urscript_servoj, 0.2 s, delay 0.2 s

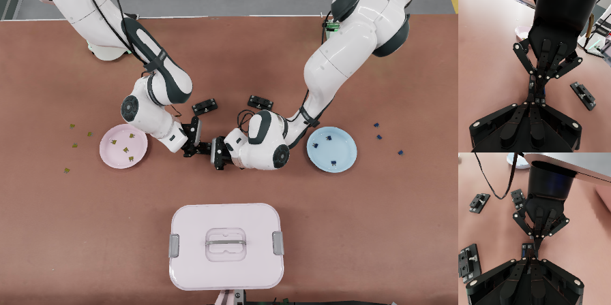R joints 22 32 16 -118 44 159 -88, 479 -102 42, -3 47 -88, 99 -10 -9, 3. L joints -23 61 -25 -79 -37 140 82, 496 -76 22, -29 -67 -68, -94 8 32, 0. Camera 869 28 1034, -35 -3 -94, -1 100 -2
servoj([0.3820, 0.5549, 0.2851, -2.0590, 0.7691, 2.7669, -1.5320]) # right
rq_move(246) # right
servoj([-0.3943, 1.0678, -0.4426, -1.3744, -0.6491, 2.4435, 1.4368]) # left
rq_move(254) # left

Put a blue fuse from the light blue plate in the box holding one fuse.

servoj([0.3702, 0.5640, 0.2983, -2.0609, 0.7789, 2.7790, -1.5696]) # right
rq_move(255) # right
servoj([-0.3929, 1.0726, -0.4447, -1.3740, -0.6515, 2.4481, 1.4425]) # left
rq_move(255) # left
